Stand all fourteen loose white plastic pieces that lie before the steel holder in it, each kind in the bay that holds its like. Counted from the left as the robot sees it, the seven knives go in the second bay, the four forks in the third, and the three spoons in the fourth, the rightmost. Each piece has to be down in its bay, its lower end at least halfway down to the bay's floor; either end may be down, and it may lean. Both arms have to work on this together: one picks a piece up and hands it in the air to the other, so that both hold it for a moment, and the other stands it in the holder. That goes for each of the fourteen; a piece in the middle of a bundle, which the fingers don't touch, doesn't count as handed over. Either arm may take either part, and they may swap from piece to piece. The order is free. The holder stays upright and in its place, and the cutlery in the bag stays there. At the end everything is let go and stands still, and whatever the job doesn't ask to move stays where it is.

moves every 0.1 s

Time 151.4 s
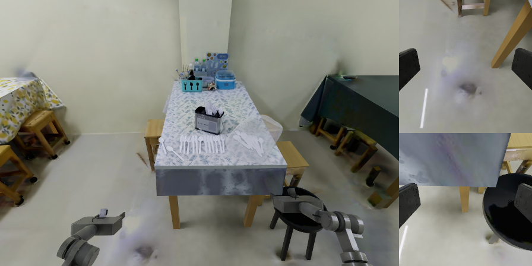C536 R602698395497564576600502503094e610660257 L398715380501567574600499500094e392663242 E500536

B500500501 E500566
R501495503 L497500500 E500566
R501495504 L497500500 E500522
R501497503
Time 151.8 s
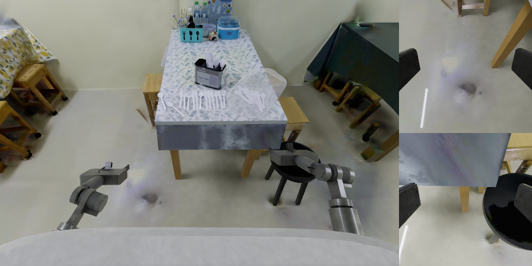C549 R602695393496564576600502504094e611658255 L399712377500567574600499500094e393660239 E500549

R501498501
R501492500e501493500 L499493500e500493500
R500485501e500486500 L500486500e500486500
R500481501e500482501 L500482501e500482501
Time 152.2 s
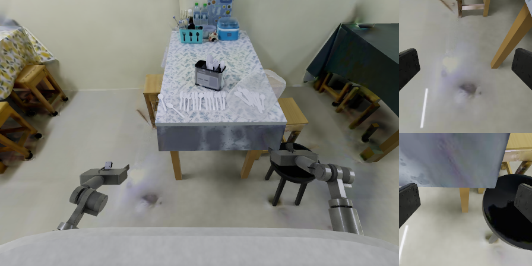C549 R603696392496565576600502503094e612658254 L400712376500567574600499500094e394660238 E500549

R500482500e500482500 L500482501e500482500
R500482500e500482500 L500482500e500482500
R500482500e500482500 L500482500e500482500
R500482500e500483500 L500482500e500483500
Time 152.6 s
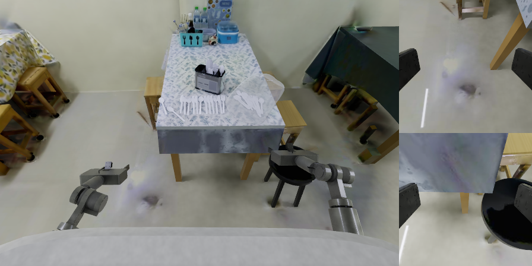C548 R603690396497565576600502503094e611652258 L400706381501567574600499500094e393654244 E500549

R500482500e500483500 L500482500e500483500
R500483500e500482500 L499483500e500482500
R500483500e500482500 L499483499e500482500
R500482501e500482501 L500481500e500482500
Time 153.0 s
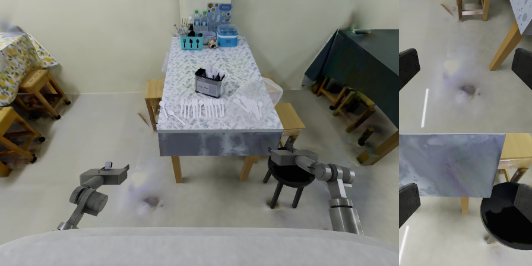C548 R602691396495565576600502505094e613653258 L399707378499567574600499502094e395655240 E500549

R500482501e500482501 L500482500e500482500
R500482500e500482500 L500483500e500482500
R500482500e500483500 L500482500e500482500
R500482500e500483500 L500482500e500483500
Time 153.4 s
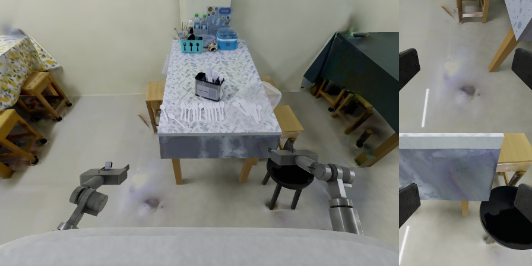C549 R602694391496564576600502504094e612657253 L399711374500567574600499501094e394659236 E500549

R500482500e500482500 L500483500e500482500
R500483500e500482500 L500482500e500482500
R500483500e500482500 L500482500e500482500
R500482500e500482500 L500482500e500482500
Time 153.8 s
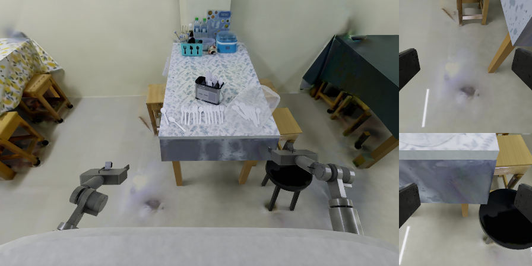C550 R601697392496564576600502504094e611659254 L398714375500567574600499501094e393662237 E500549

R500485500e500486500 L500485500e500486500
R500493500e500493500 L500493500e500493500
Re500496500 Le500496500
Re500496499 Le500496500
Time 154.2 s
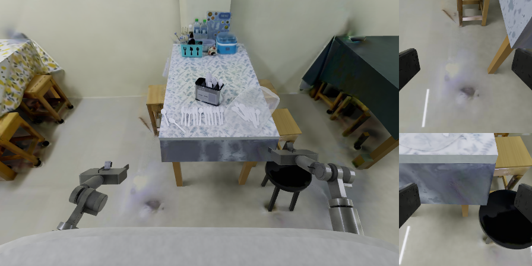C549 R600693393496565576600502504094e609656255 L396710376500567574600499501094e391659238 E500549

Re500496499 Le500496500
Re500496499 Le500496500
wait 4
R488495499499496499462 L504489498497500500462
R476492499498492499462 L508480495494500500462
R458486499497487499483 L517464491489500500482
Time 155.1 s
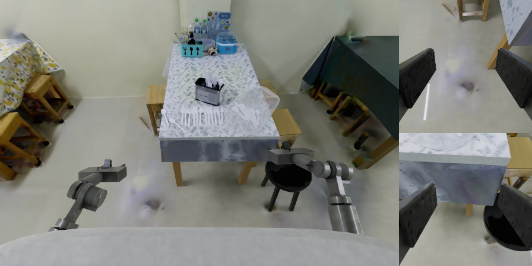C549 R592691392490566574599501513060e609655257 L398704373499573568600500502060e392658243 E500549

R442481498496483498500 L525451487484500500500
R437478498497484498500 L533449485484501500500
R436478498497486499500 L537452482484501500500
R435478498498487499500 L541456479484500500500
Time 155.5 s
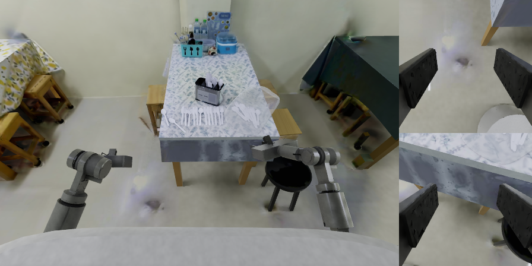C549 R566683391476571566594499535058e604653267 L413684365499588547600500501057e402655263 E500549

R435476498498489499500 L545459479485500499500
R435477497498490499500 L547463477486500499500
R435476498499491499500 L548465476486500500500e531477541
R435476498498492499500 L549468475486501500500e528475538
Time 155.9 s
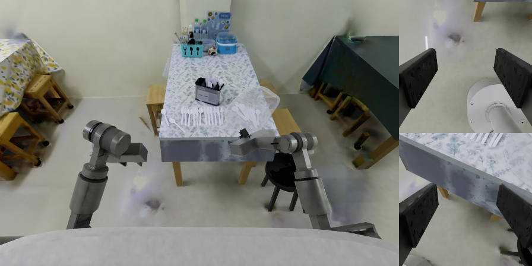C549 R541674390468572561588498548058e593650276 L431671356500596529600500502057e416648279 E500549

R434477498498492500500 L548468476487501500500
R435476498499491500500 L537475483491501500500
R435476497499491499500 L524483489494501500500e511485517
R435476497498492499500 L511492494497500500500e493493513
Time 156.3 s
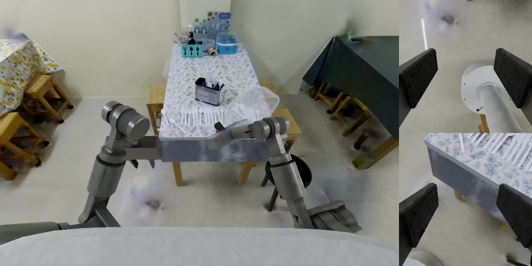C549 R509664389461575553580499560058e576641287 L447660347500599514600500501057e428639290 E500549

R434476497498492499500 L502497500
R435476498499491499500e473470527
R436476497499491500500e475467528
R453481498499494500500 Le483499508
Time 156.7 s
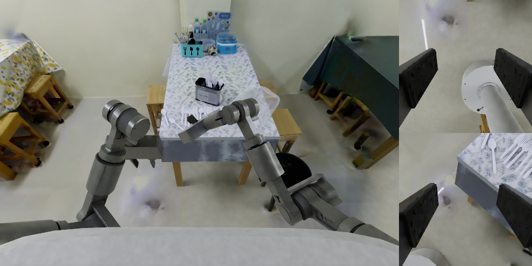C549 R486656388456577547573500568058e565630297 L447660348500599514600500500057e427639291 E500549

R467486499499496500500 Le479498510
R483492500
R496497500e501496505
Re504498504
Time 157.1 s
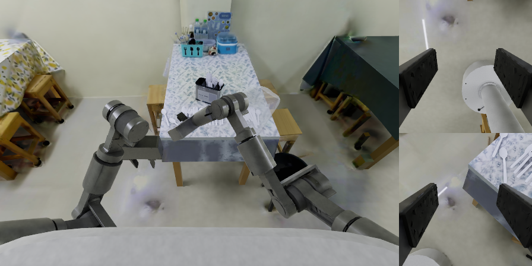C549 R476653386454577544570501572058e560625300 L447660347500599513600500500057e422639293 E500549

hold
hold
hold
hold
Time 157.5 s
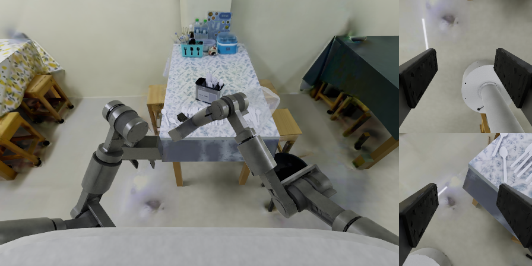C549 R476653387454577544570501572058e560625300 L447660347500599513600500500057e422639293 E500549

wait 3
B505498500
B509496500
B514494500
B518493500
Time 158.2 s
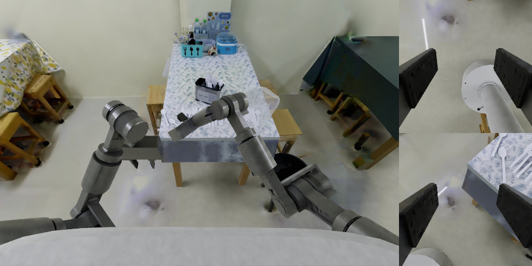C549 R479656389454577544569501572058e564629303 L451663349499599513600500501057e425642295 E500549

B519493500
B520493500
B519493500
B519493500
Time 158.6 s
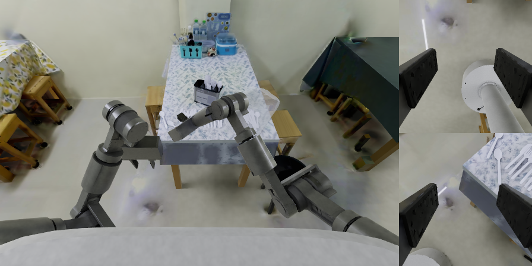C549 R476653386454577544570501572058e561626300 L448660346499599513600500500057e422639293 E500549

B519493500
B520493500
B520493500
B520493500
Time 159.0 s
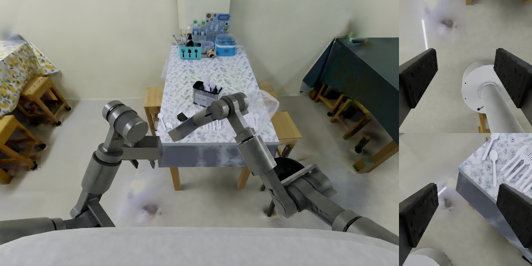C549 R477654383454577544570501571058e561627296 L448662344500599513600500499057e422640291 E500549

B520493500
B519493500
B519493500
B519493500
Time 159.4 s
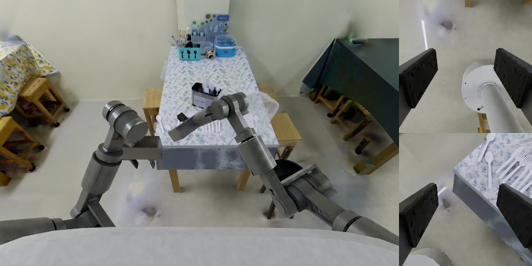C549 R476653385454577544570501571057e561626298 L447661346500599513600500500057e421639292 E500549

B520493500
B520493500
B520493500
B520493500
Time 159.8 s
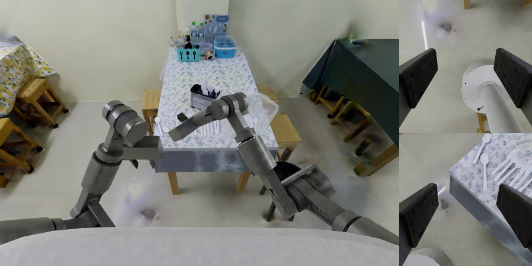C549 R478654385454577544570501571057e562627298 L449662345500599513600500500057e423640292 E500549

B519493500
B519492500
B519492500
B520492500
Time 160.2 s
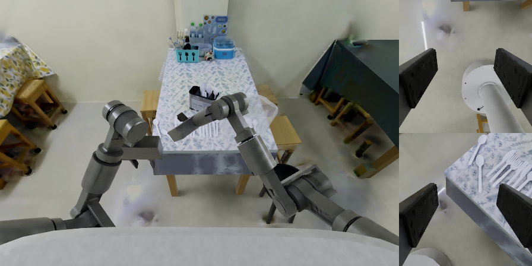C550 R480654384454577544569501572057e565627298 L451662344499599513600500501057e426640290 E500549

B520493500
B520493500
B520493500
B519493500
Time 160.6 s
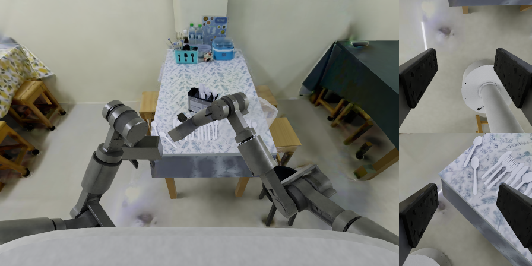C549 R483651386454577544570501571057e566624298 L453658346500599513600500499057e427637293 E500549

B519493500
B519493500
B519493500
B520493500
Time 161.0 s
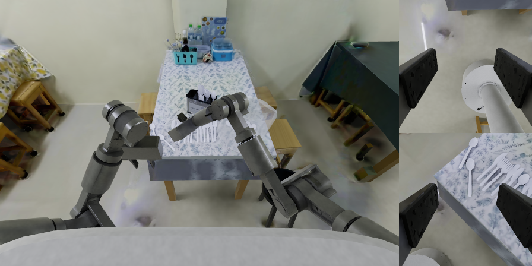C550 R478656382454577544570501571057e562629295 L449664342500599513600500500057e423642289 E500549

B520493500
B520493500
B520493500
B519493500
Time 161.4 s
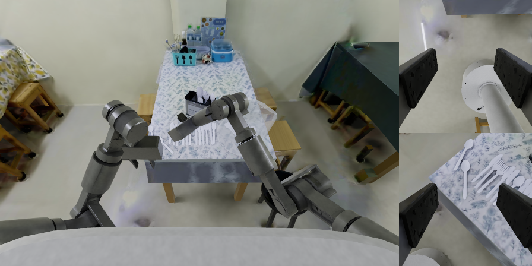C549 R479652386454577544570501571057e563625299 L450660347500599513600500500057e424638293 E500549

B519493500
B519493500
B520493500
B520493500
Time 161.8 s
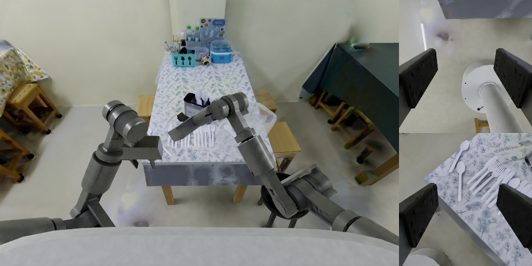C549 R477653387455577545571501571057e560626299 L447661347500599513600500499057e421639294 E500549

B520493500
B520492500
B519492500
B519493500
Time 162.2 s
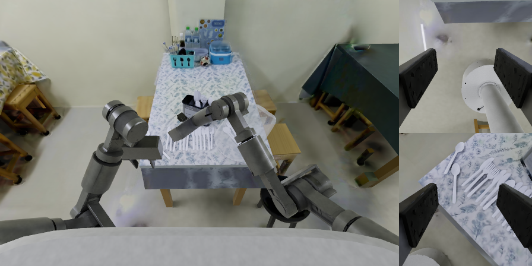C549 R475653387454577544569501572057e561626301 L447661347499599513600500501057e422639293 E500549

B519493500
B519493500
B520493500
B520493500
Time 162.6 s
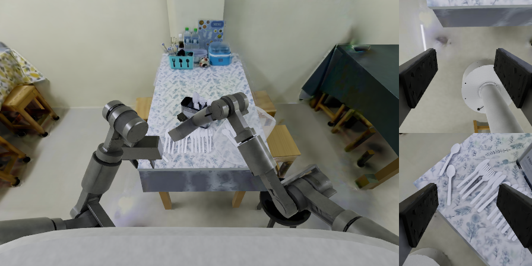C549 R478655386454577544570501572057e563627300 L449662346499599513600500501057e424640292 E500549

B520493500
B520493500
B519493500
B519493500
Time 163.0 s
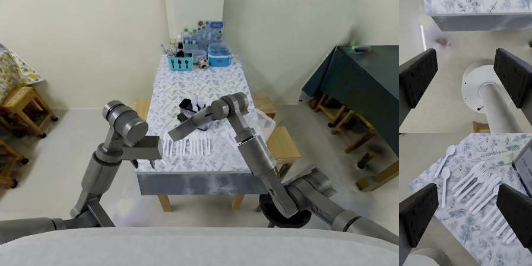C549 R478653388454577544570501571057e563625301 L449660348500599513600500500057e424639295 E500549

B519493500
B520493500
B520493500
B520492500
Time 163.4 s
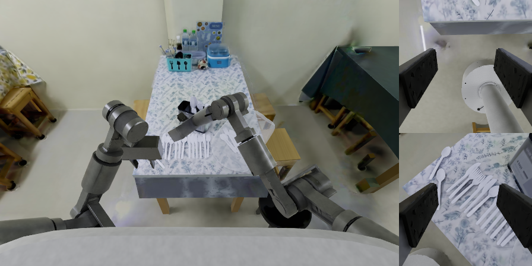C549 R475656385454577544570501572057e560628299 L446663345499599513600500501057e421642292 E500549

B520492500
B519492500
B519493500
B519493500
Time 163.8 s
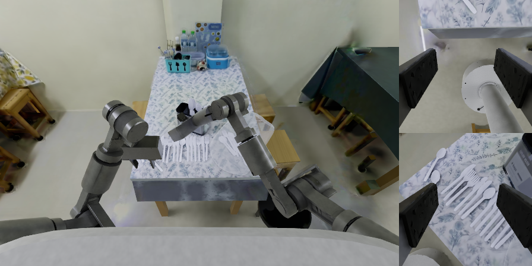C549 R476656385454577544570501571057e560629298 L447664346500599513600500499057e421642293 E500549

B519493500
B520493500
B520493500
B520493500
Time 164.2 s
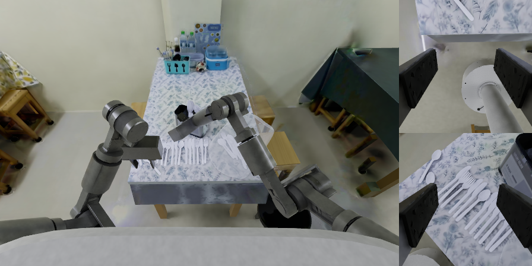C549 R477652389454577545571501571057e560624301 L447659350500599513600500499057e421638296 E500549

B520493500
B519493500
B519493500
B519493500
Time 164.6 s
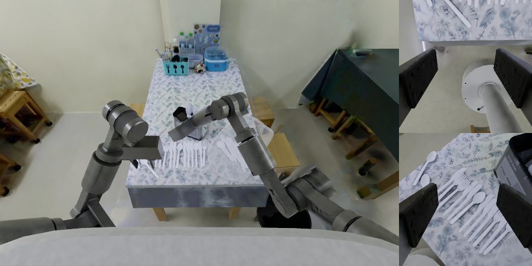C548 R478653387454577544570501571057e562626300 L448661347500599513600500500057e422639294 E500549

B520493500
B520493500
B520493500
B520493500
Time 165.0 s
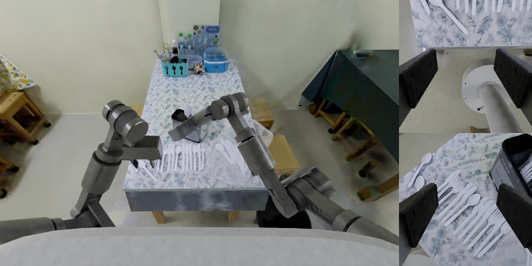C549 R475653389454577544570501571057e560625302 L446660350500599513600500500057e420639296 E500549

B519493500
B519493500
B519492500
B520492500
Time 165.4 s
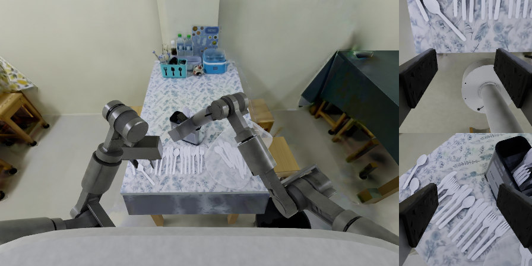C549 R479652387455577545571501570057e562624299 L449659348500599513600500498057e423638295 E500549

B520493500
B520493500
B520493500
B519493500
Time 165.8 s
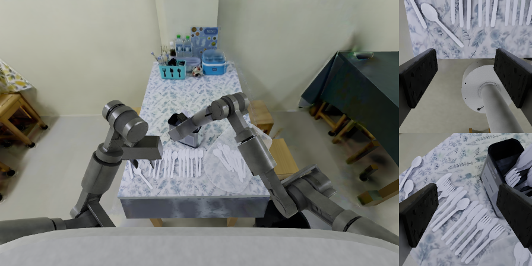C549 R479650392454577544571501571057e562623305 L449658353500599513600500499057e423636300 E500549

B519493500
B519493500
B519493500
B520493500
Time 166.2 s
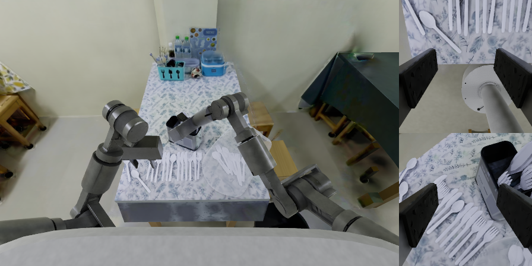C549 R477649391454577544570501572057e562622305 L448657351499599513600500500057e423635298 E500549

B520493500
B520493500
B520492500
B519492500
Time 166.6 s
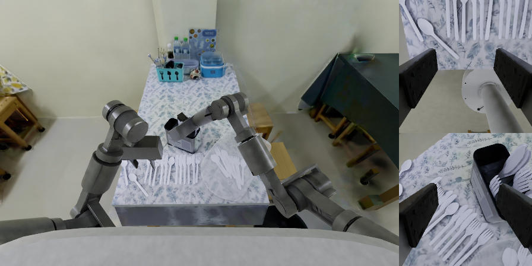C549 R480649390454577544570501571057e564621303 L451656350500599513600500500057e425635297 E500549

B519492500
B519493500
B520493500
B520493500
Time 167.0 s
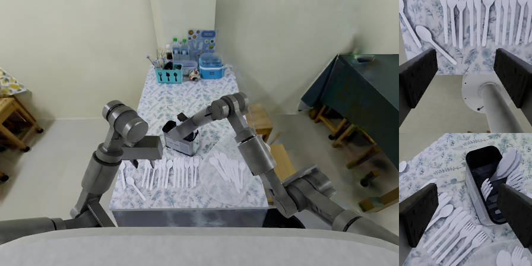C549 R478656385454577544571501571057e562629298 L449663346500599513600500499057e423642292 E500549

B520493500
B520493500
B519493500
B519493500
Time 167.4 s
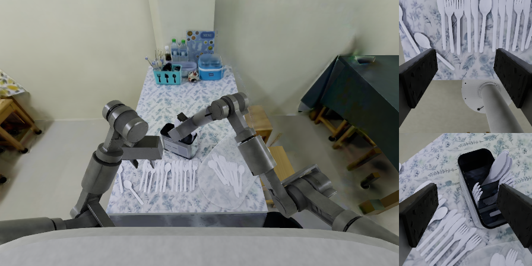C548 R477654389455577545571501571057e561626301 L448661349500599513600500499057e421640296 E500549

B519493500
B519493500
B520493500
B520493500
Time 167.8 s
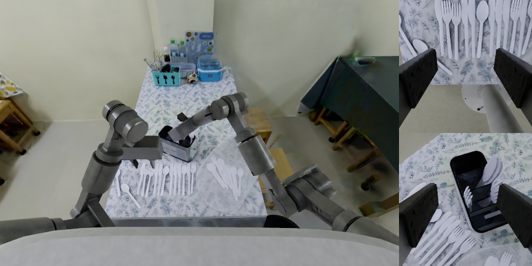C548 R478651392455577545571501571057e561624305 L449659353500599513600500499057e422637300 E500549

B520493500
B515494500
B510496500
B506498500
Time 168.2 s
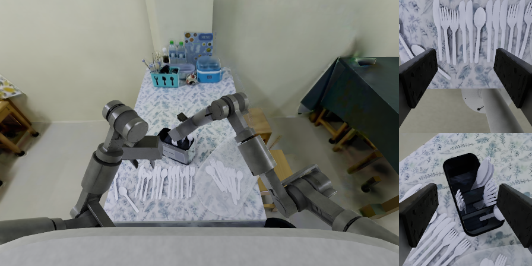C550 R475656386455577545571501571057e559629298 L446664347500599513600500499057e419642294 E500549

hold
hold
hold
R499495506500500499522 L503510502498500500479
R498491513500500499522 L507522505496501500479
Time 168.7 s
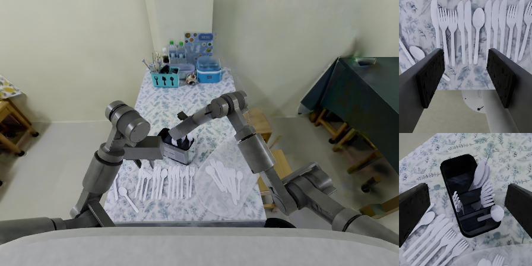C550 R476655389456578545571500570077e559627300 L447666348500599512600501498040e419642294 E500549

R498493509501500500505 L513540508494502500493
R499497502 L517555511491503500500e484500505
Re506498505 L512557509492503500500e479500506
Re508497507 L505554508495502500500
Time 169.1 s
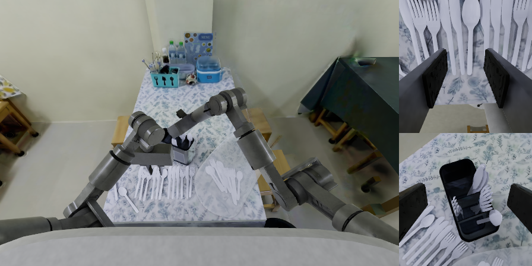C550 R475655389455577545571500570079e559626302 L452686352500600502600500495036e414643295 E500549

L502541503
L498530500
L500520500e487501501
L504513499e489498505
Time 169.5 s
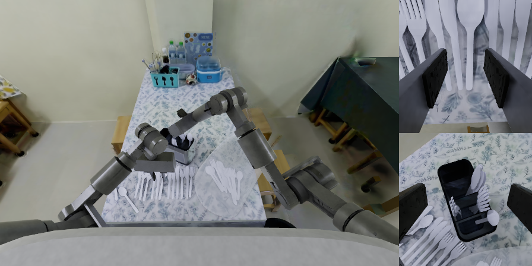C550 R475654390456577545571500570079e560625302 L453701352500600499600500495036e410645293 E500549

L503508500
L502505500
Re505497504
Re505497504 Le496498503
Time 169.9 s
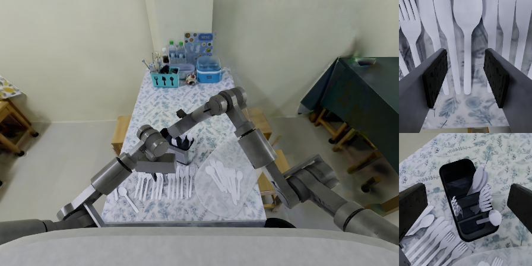C550 R475654389455577545571500570079e561625303 L454703352500600499600500494036e409644293 E500549

Le496497504
hold
hold
hold
